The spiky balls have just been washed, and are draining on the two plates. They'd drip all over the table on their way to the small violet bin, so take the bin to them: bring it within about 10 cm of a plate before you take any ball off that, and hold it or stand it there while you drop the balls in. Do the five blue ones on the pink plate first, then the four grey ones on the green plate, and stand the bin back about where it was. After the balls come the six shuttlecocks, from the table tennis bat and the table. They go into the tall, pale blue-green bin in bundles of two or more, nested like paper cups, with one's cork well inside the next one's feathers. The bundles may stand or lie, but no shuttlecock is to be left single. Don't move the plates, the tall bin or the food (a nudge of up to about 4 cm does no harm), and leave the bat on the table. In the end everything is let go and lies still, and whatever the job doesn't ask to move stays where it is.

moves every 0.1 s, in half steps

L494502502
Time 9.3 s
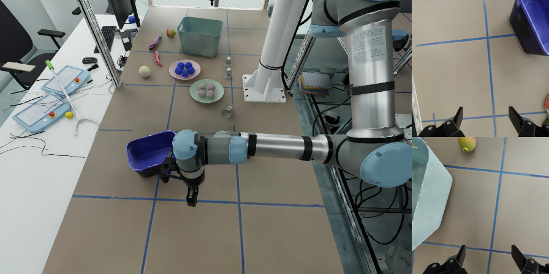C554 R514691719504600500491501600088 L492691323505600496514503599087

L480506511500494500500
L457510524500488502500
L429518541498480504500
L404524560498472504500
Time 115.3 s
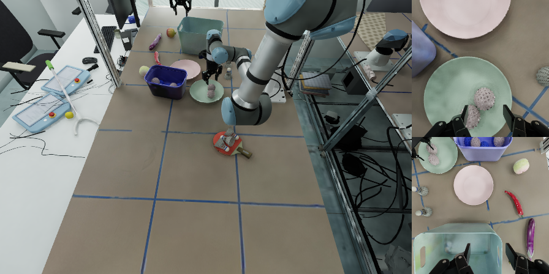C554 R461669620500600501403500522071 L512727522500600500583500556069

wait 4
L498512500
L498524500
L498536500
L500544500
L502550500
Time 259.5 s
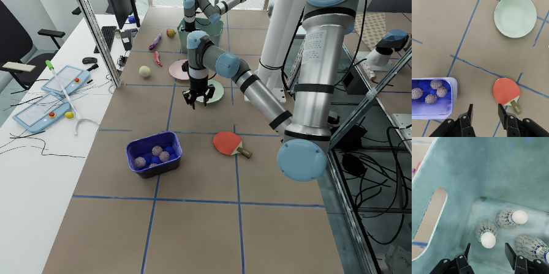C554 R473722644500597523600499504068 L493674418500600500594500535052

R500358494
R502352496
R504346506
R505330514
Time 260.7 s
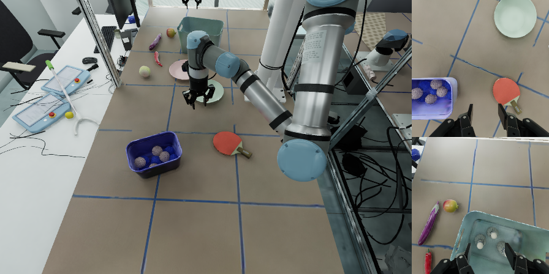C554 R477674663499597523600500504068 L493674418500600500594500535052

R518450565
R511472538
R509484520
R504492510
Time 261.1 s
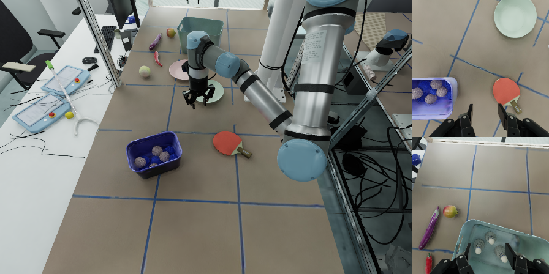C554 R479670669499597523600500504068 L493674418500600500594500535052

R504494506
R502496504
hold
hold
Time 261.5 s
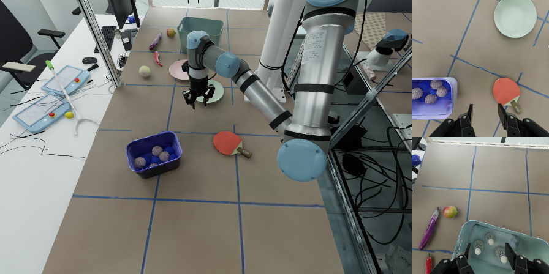C554 R479669670499597523600500504068 L493674418500600500594500535052

hold
hold
hold
hold
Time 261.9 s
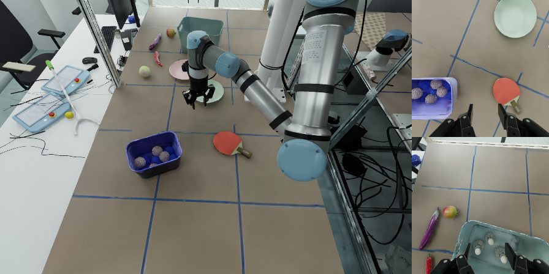C554 R479669670499597523600500504068 L493674418500600500594500535052

hold
hold
hold
hold
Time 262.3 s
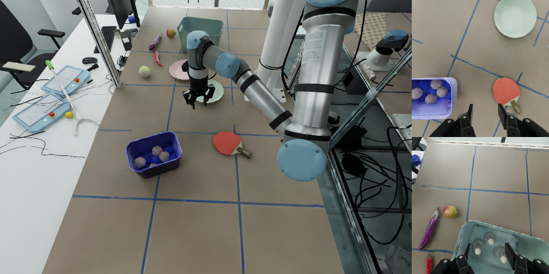C554 R479669670499597523600500504068 L493674418500600500594500535052

hold
hold
hold
hold
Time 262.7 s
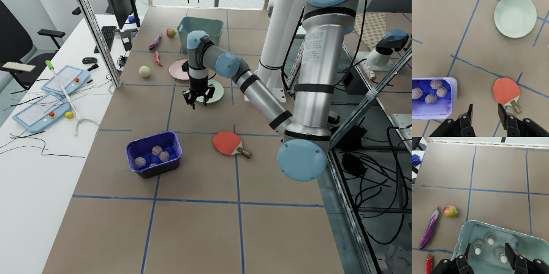C554 R479669670499597523600500504068 L493674418500600500594500535052

done
